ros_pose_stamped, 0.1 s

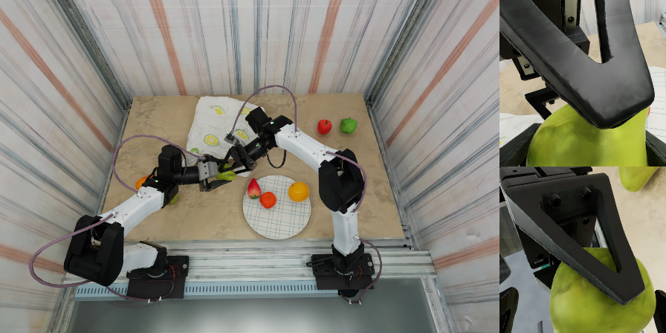R 259 67 204, -43 81 -40, 39 -23 -89, 94. L 260 73 190, 22 -94 -26, -95 -15 -26, 55. Camera -169 -7 965, 50 0 -87, -1 -100 -1
right_pose: {position: {x: 0.2587, y: 0.0671, z: 0.2039}, orientation: {x: -0.782, y: -0.298, z: 0.070, w: 0.543}}
right_gripper: {position: 0.0943}
left_pose: {position: {x: 0.2603, y: 0.0734, z: 0.1897}, orientation: {x: 0.548, y: -0.573, z: 0.526, w: 0.309}}
left_gripper: {position: 0.0555}

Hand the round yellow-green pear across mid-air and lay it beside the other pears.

right_pose: {position: {x: 0.2739, y: 0.0246, z: 0.2039}, orientation: {x: -0.819, y: -0.300, z: 0.077, w: 0.484}}
right_gripper: {position: 0.0947}
left_pose: {position: {x: 0.2502, y: 0.1111, z: 0.1955}, orientation: {x: 0.563, y: -0.564, z: 0.523, w: 0.302}}
left_gripper: {position: 0.0455}
